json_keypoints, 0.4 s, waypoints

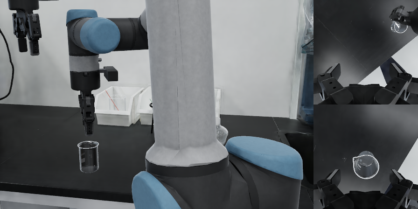R 308 117 120, 0 0 -100, -91 -42 0, 85. L 340 285 316, 2 0 -100, -67 -74 -1, 85. Camera -535 -212 411, 95 16 -25, 17 -99 0
{"right": {"points": [308.2, 117.4, 239.7, 355.9, 139.4, 119.8, 260.8, 95.5, 119.6]}, "left": {"points": [336.8, 285.4, 435.9, 304.4, 246.3, 315.1, 375.0, 324.0, 316.7]}}

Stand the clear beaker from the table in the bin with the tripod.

{"right": {"points": [305.8, 117.4, 188.3, 353.3, 139.9, 68.3, 258.1, 95.6, 68.3]}, "left": {"points": [336.8, 285.4, 435.8, 304.4, 246.3, 315.1, 375.0, 324.0, 316.6]}}
